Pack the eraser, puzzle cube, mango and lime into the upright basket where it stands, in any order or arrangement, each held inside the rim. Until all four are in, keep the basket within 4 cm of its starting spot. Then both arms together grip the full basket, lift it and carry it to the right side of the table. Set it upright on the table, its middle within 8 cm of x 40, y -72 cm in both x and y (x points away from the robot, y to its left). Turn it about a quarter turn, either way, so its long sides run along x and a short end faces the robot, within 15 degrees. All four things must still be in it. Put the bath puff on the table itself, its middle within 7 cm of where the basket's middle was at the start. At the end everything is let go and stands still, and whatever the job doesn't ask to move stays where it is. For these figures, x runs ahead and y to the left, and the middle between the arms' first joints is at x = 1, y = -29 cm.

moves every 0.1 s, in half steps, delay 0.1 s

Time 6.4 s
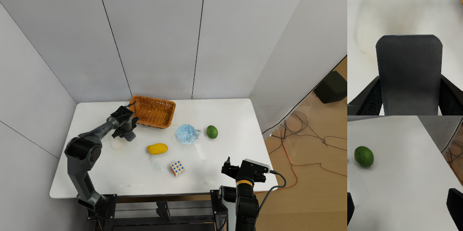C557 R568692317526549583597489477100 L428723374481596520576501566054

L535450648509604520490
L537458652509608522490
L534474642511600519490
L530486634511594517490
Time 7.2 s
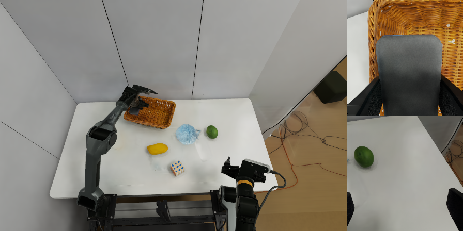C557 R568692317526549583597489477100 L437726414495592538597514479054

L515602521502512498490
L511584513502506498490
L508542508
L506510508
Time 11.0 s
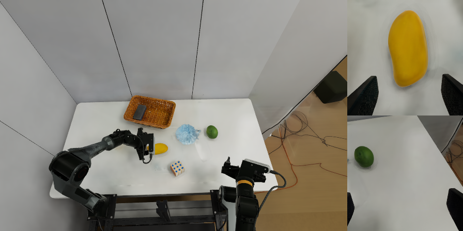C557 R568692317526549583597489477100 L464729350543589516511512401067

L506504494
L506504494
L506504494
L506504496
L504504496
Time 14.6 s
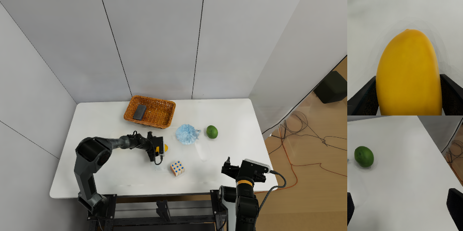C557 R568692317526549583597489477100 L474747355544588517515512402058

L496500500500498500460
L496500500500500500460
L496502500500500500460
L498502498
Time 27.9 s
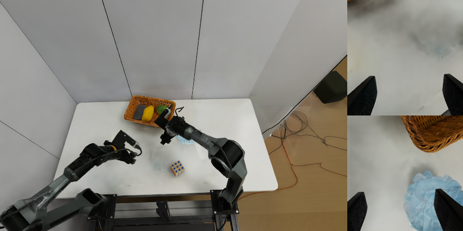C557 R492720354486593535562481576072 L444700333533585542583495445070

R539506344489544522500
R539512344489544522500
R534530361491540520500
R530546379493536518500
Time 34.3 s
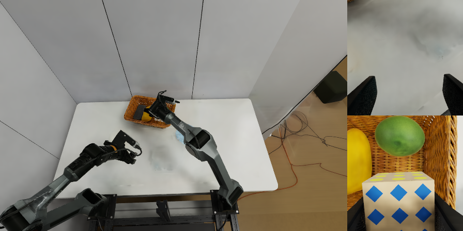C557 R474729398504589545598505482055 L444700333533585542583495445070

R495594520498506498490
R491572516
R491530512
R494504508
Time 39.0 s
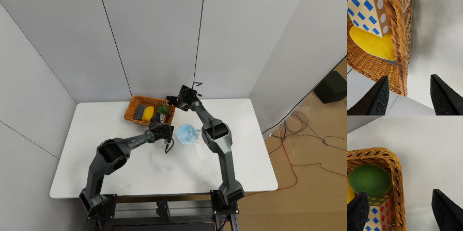C557 R498722411481590540594528480067 L465724380465579551484549414044

R492498498 L506494510
R494498498 L504496508
R494498498 L504496508
R496500498 L504496506
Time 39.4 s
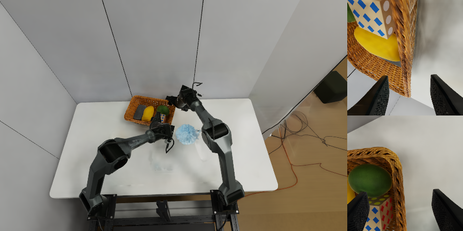C557 R498722411481590540594528481067 L465723380465578552484550415044

L504498504
L502498502
L502500502
hold
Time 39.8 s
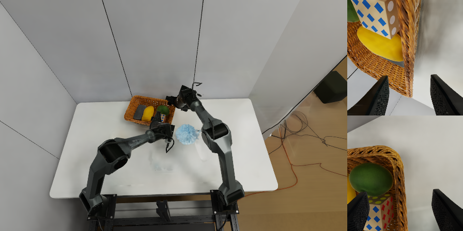C557 R498722411481590540594529481067 L465723381466578553484551415044

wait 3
R496514506500500500472 L494510508500500500505
R492528510500498500472 L487520517500500500505
R485550519500498500485 L477536531
R483570525 L468550539
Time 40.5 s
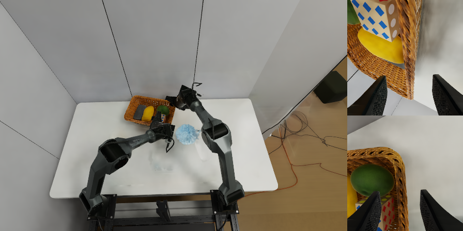C557 R497724412480589541594529482040 L465725383466578553484551416048

R483568525 L466548537
R485558523 L469542531
R489534516 L477528515
R493516512 L484514507
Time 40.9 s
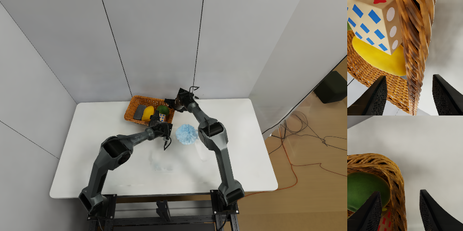C557 R495733415480590540594528482040 L462732388467578554484551416048

R496508508 L488508501
R498506506 L490506498
R498508504 L490504498
R498508504 L488506497
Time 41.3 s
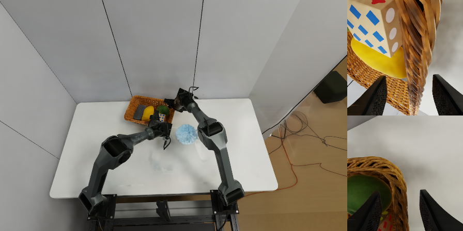C557 R494733415480589540594529482040 L462732388467578554484551416048

R500506502 L490504498
R500504500 L492504500
hold
hold
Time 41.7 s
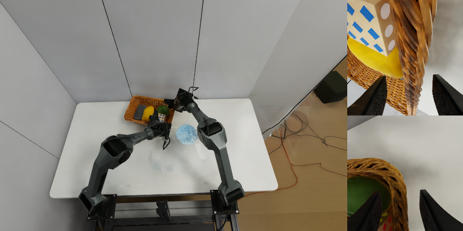C557 R494734416480590540594529482040 L461733388466578553484551415048

hold
R500500500500500500460 L500500498500500502460
R500500500500500500461 L500500500500500502460
R500500500500500500475 L500500500500500500465
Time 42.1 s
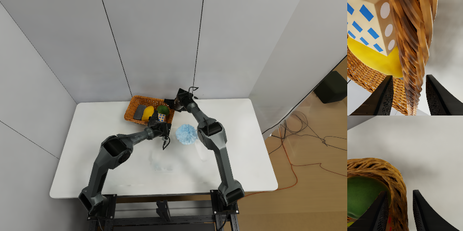C557 R494734416480589540594529483011 L461733388466578553484550415014

R500500500498502502490 L500498500500500500485
R502502498498502502490 L500496500502498500486
R500500498498502502490 L500496500502498498487
R500500498 L500496500502498498487
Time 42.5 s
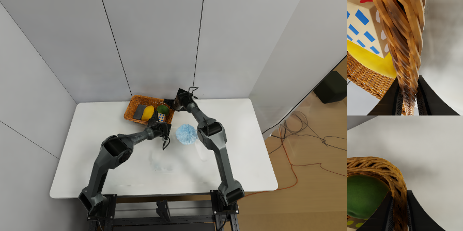C557 R494734416480589540594529483011 L461733388466578553483550415013

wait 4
R498488498 L500484500
R500474498 L500470500
R500452496 L500448500
R502430496 L500426500
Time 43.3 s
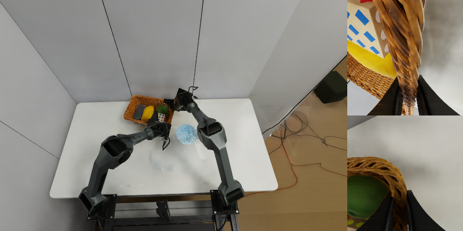C557 R494732415480590538595528484011 L460731388466578552483549415013

R510410490500508500490 L504406500502504500490
R521394485502512500490 L510392500504508500490
R544398464502524500490 L522394495504520498490
R563408445502532500490 L535404490504528498490
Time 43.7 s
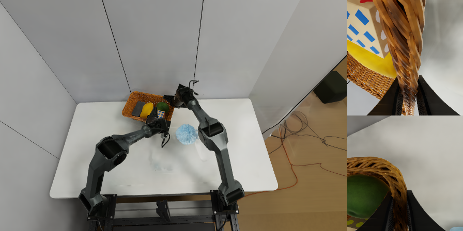C557 R497719412482590540593529478011 L462718387468578554478549416013

R584420422502544500490 L551414484502540498490
R596430410500550500490 L561422481502548498490
R601434402502554500490 L569426483504554498490
R603434403502556500490 L577426485504556496490
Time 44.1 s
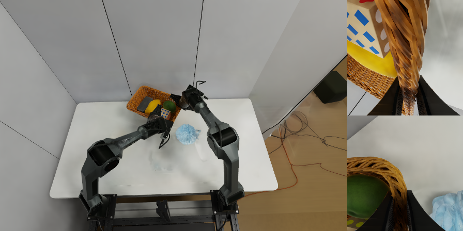C557 R511708398493590542584528454011 L470707382482578559458548423013

R603440403504556500490 L585434488504556496490
R603448403504556500490 L589440488504556496490
R602462405504556498490 L599454488504556494490
R602472407504554498490 L605466489504554494490
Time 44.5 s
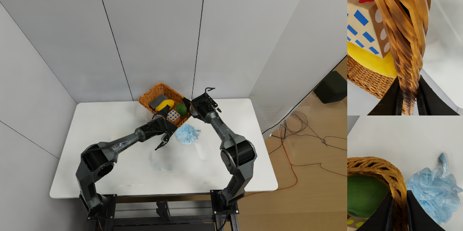C557 R526702382506591542567527431011 L483701378499579561437547438013

R600482410504552498490 L609472491504552494490
R600486414504550498490 L613476491504550492490
R602488421504548498490 L619480491504548492490
R602490425504544498490 L623480490504546492490
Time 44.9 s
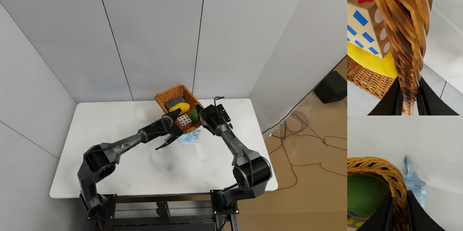C557 R539701369516591539550527417011 L496700376513579559424547454013

R601492429506542498490 L625482490504542492490
R601496433506540498490 L627484488504540490490
R599508438506536496490 L627498486504538490490
R599520442506532496490 L625510486502534490490
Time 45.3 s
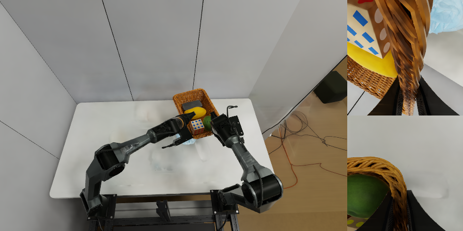C557 R556703356525591534529526408011 L516703372526580554416547473013

R596534448506528496490 L623522486502530490490
R594542454506526498490 L621530485504528490490
R594548460508522498490 L619534485504524490490
R594550462508520496490 L619534485504522490490
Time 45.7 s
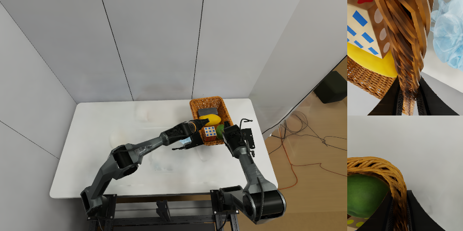C557 R569710347529591529518525405011 L531711369533580550413547483013

R590550466508518498490 L611534485504520490490
R583550470508514498490 L601534485502516492490
R563558481508510498490 L579542488502512492490
R547564488508508498490 L560548493502510492490
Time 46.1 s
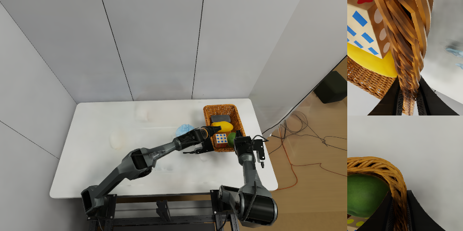C557 R582720341532591527509525404011 L547721366538579547413548491013

R528566499508504498490 L538552498502506492490
R520564507508502496490 L528550503502504490490
R513550513508500496490 L522536507502502490490
R511538515508500496490 L518526509502502490490
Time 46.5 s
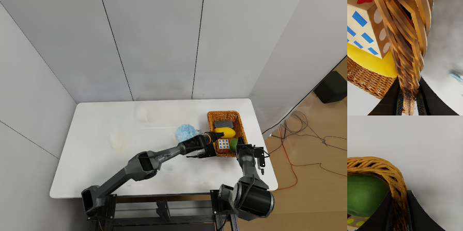C557 R585732339532591526507525403011 L550732364539580546412547493013

R509520514508500496490 L514504507502500490490
R506510508 L512498505500500490490
R504506502 L512496499498500492490
R504506500 L510494498496500492490
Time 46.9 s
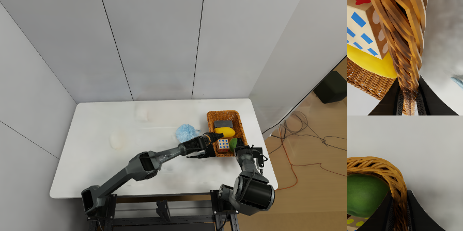C557 R585733341533590529509528404011 L550733366539578548412548494012

R504506500 L510494498496500492490
R504506500 L510494498496500492490
R504506500 L510496498498500494490
R502506498 L510496498498500494490
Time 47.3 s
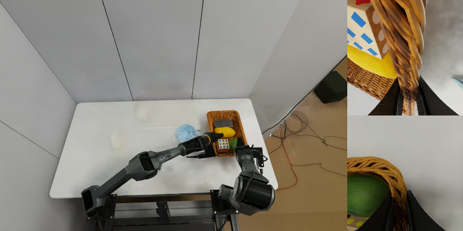C557 R586733341534589530509528404011 L550733366540578548412548495012

R502506498 L508496498498500494490
R502506498 L508496498498500494490
R502506498 L508496498
R502506498 L506496498
